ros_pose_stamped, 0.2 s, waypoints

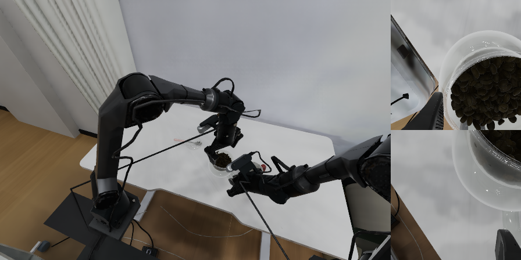R 218 -22 153, 37 50 -78, 80 -60 0, 13. L 279 40 217, 1 -2 -100, 87 -49 1, 100. Camera -136 10 756, 66 22 -72, 31 -95 0
right_pose: {position: {x: 0.2179, y: -0.0217, z: 0.1529}, orientation: {x: -0.844, y: -0.423, z: -0.296, w: 0.148}}
right_gripper: {position: 0.0134}
left_pose: {position: {x: 0.2795, y: 0.0395, z: 0.2169}, orientation: {x: 0.862, y: 0.507, z: -0.001, w: 0.009}}
left_gripper: {position: 0.0998}

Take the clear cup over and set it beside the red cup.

right_pose: {position: {x: 0.2185, y: -0.0248, z: 0.1522}, orientation: {x: -0.845, y: -0.420, z: -0.296, w: 0.148}}
right_gripper: {position: 0.0000}
left_pose: {position: {x: 0.2843, y: 0.0651, z: 0.2472}, orientation: {x: 0.863, y: 0.504, z: 0.008, w: 0.026}}
